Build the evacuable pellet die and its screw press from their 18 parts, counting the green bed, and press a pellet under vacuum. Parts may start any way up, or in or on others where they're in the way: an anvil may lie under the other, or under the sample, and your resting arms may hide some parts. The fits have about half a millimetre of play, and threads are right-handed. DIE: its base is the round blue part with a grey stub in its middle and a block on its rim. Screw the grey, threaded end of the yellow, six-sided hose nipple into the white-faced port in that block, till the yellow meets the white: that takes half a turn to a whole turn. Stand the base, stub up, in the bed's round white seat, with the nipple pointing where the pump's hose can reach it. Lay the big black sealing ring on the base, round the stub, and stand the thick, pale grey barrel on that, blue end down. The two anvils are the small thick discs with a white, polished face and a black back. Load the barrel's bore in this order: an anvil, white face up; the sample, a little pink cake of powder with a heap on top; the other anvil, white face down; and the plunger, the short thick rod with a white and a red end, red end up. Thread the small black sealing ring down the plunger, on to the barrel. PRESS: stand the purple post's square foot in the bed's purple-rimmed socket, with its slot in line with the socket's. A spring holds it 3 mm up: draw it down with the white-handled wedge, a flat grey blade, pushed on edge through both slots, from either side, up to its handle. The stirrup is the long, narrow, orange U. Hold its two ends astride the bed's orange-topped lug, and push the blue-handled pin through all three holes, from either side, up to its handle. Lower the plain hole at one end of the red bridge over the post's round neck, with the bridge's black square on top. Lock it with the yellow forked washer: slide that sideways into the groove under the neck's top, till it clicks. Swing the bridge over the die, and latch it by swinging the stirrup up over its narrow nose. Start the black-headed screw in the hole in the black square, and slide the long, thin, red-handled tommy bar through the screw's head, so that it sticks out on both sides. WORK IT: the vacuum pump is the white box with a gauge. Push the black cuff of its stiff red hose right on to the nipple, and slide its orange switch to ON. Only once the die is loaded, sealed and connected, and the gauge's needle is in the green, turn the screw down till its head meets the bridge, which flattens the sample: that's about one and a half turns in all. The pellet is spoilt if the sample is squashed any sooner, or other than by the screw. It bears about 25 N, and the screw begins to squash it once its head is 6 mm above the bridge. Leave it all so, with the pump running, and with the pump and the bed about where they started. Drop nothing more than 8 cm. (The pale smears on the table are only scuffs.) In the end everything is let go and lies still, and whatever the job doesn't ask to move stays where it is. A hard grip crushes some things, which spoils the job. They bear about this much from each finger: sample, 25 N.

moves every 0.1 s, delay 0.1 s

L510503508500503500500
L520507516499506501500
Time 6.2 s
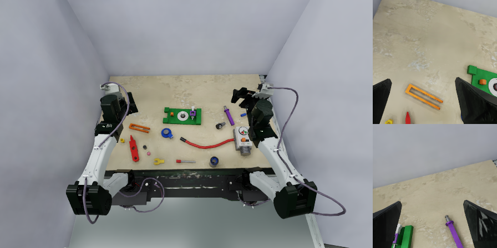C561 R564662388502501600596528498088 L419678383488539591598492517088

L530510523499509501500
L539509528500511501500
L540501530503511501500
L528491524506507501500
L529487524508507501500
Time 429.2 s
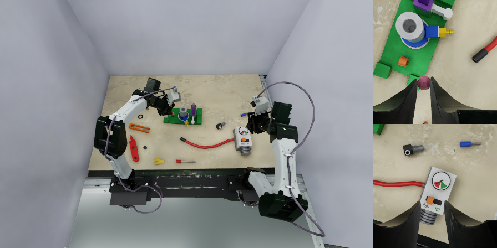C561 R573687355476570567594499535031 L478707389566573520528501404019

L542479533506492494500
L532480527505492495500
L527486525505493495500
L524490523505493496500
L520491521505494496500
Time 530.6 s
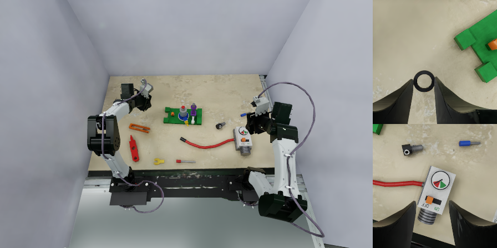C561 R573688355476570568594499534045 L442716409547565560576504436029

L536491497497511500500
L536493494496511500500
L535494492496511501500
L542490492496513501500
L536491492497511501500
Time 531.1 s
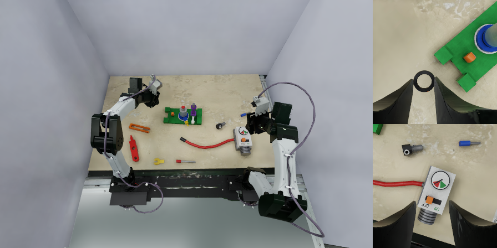C561 R573688355476570568594499534045 L456710410555565553567505426029

L536491490497512501500
L535492487497511501500
L540490487497513501500
L534493488497511501500
L534492486497512501500
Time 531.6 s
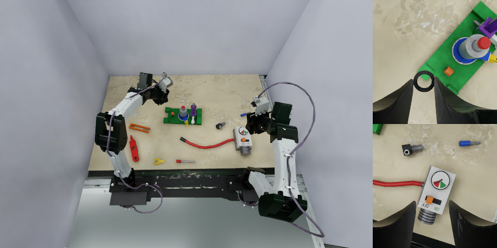C561 R573688355476570568594499534045 L471703409561564546556506418029

L534492483497511501500
L539490481497513501500
L544487479497514501500
L541488479497514501500
L529493482497511501500
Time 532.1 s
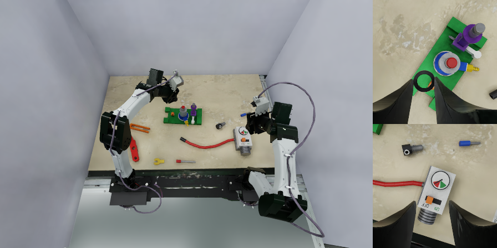C561 R573688355476570568594499534045 L485697405567564538545507411029

L523502482496509502500
L519509483495508502500
L516510486495506502500
L512513489495505502500
L507514492496504502500
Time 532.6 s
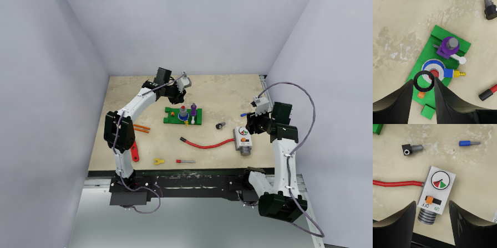C561 R573688355476570568594499534045 L492697401568566531538505408029

L504512494497503501500
L504512494497503501500
L504513494497503501500
L504513494497503501500
L504515494497503501500
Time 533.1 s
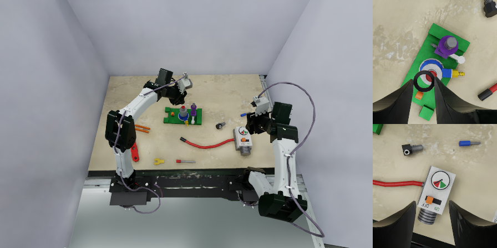C561 R573688355476570568594499534045 L492700401568567530537504407029

L504514494497503501500
L503514494497503501500
L503514494497503501500
L503512494497503501500
L503511493497503501500
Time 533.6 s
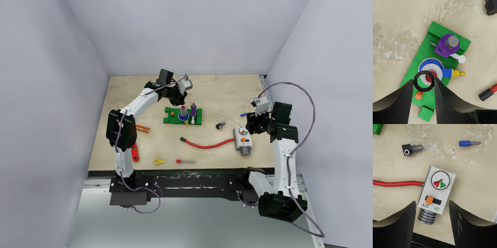C561 R573688355476570568594499534045 L492702401567568529537503407029

L503510493498503501500
L503508493498503500500
L503508493498502500500
L503508493498502500500
L503508493498502500500
L503508493497502500500
L503508493497502500500
L503509493497502500500
L503508493497502500500
L503508493497502500500
L503508493497502500500
L503508493497502500500
L503509493497502500500
L503508493498502501500
L502508494498502501500
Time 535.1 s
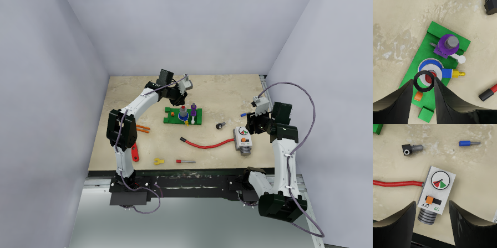C561 R573688355476570568594499534045 L492702401568568528536503407029

L502508494
L501508495
L501508495
L501508495
L501508495
L500507496
L500504497
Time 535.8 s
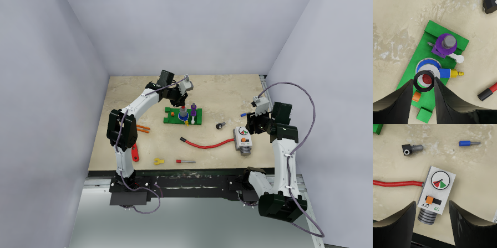C561 R573688355476570568594499534045 L493703400568569527535502406029

hold
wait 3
L500502499
L500505499498500500500
L500506499
L500506500498500501500
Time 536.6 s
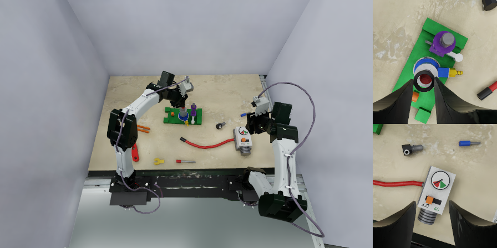C561 R573688355476570568594499534045 L493705399568569526535501406029

L500505500
L500505500
L500502500
hold
hold
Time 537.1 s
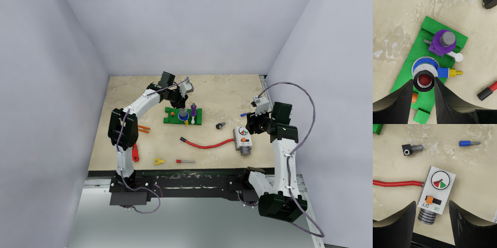C561 R573688355476570568594499534045 L493707399567570525535500406029

hold
L500503500499500500500
L500505500
L500507500498500501500
L500507500
L500506500
L500504500
hold
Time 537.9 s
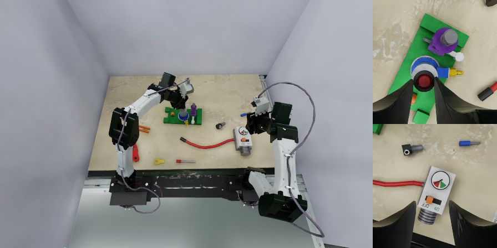C561 R573688355476570568594499534045 L493709399567571523535498406029

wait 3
L500505500
L500508501
L500508501
L500508502
L501508502501500499500
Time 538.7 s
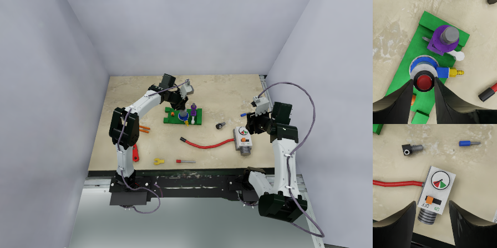C561 R573688355476570568594499534045 L493711399566571523535498406029

L501508502
L500508502
L501506502
L500505501
L500503501
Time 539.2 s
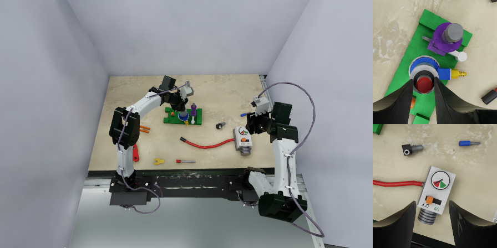C561 R573688355476570568594499534045 L493714399567571523535498406029

hold
hold
hold
L500500501501500500514
L500500501500500500514
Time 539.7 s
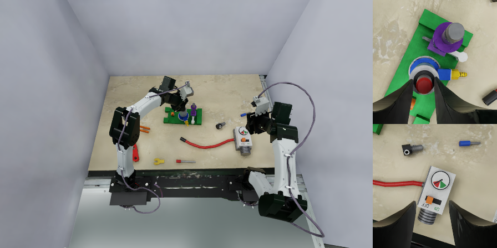C561 R573688355476570568594499534045 L493714399567570524534499406031

L500499501500500500511
L500498501
L500497501
L500497501
L500498501
L500498501
L500498501
L500498501
L500498501
L500498501
L500497501
L500498501
L500498501
L500485501503499499500
L500472501505499497500
L492467500502493496500
L484462498500487495500
L476466496496480495500
